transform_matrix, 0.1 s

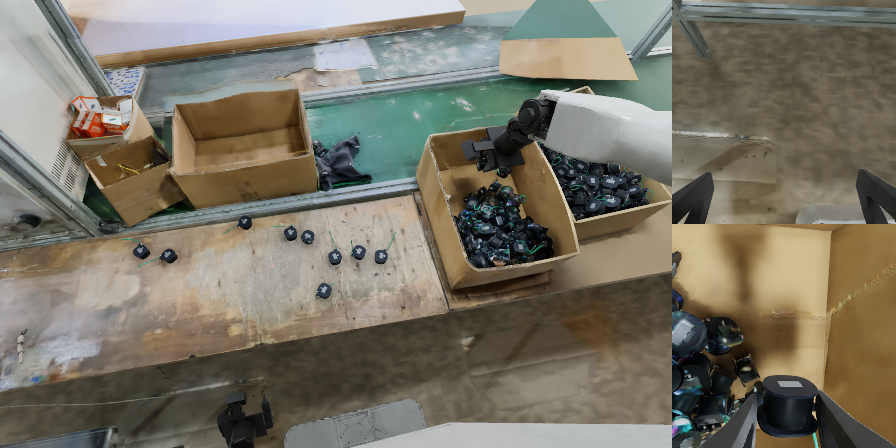R 650 -441 177, 27 7 -96, 96 -2 27, 35. L 261 288 -215, 69 0 -72, 1 -100 0, 89. Base. Head -12 58. Camera 167 47 837, 50 -10 -86, -21 -98 -1
right matrix: -0.001 0.963 0.269 0.650 0.997 -0.020 0.074 -0.441 0.076 0.269 -0.960 0.177; gripper: 0.035
left matrix: 0.720 0.007 0.694 0.261 0.006 -1.000 0.004 0.288 0.694 0.001 -0.720 -0.215; gripper: 0.089
base: 0.000 0.000 0.000
head: -0.211 1.017

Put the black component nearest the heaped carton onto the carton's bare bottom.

right matrix: -0.006 0.962 0.272 0.663 0.998 -0.012 0.064 -0.457 0.065 0.272 -0.960 0.158; gripper: 0.000
